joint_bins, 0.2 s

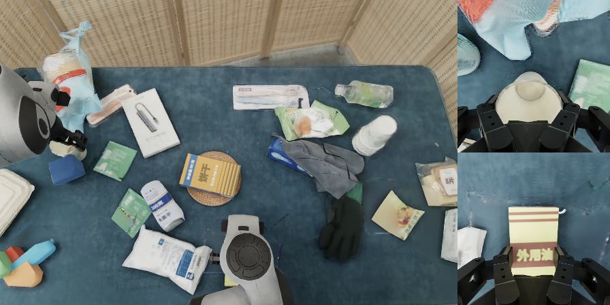R joints -50 -4 99 -175 38 174 -27, 220 -86 24, 0 0 -100, -13 -99 0, 49. L joints -3 23 12 -126 -10 148 -17, 547 346 60, 0 0 -100, -19 -98 0, 68. Camera 204 -43 858, 34 -5 -94, -8 -100 2

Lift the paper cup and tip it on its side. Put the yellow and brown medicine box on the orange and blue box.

128 128 128 128 128 128 128 27 128 128 128 128 128 128 128 203
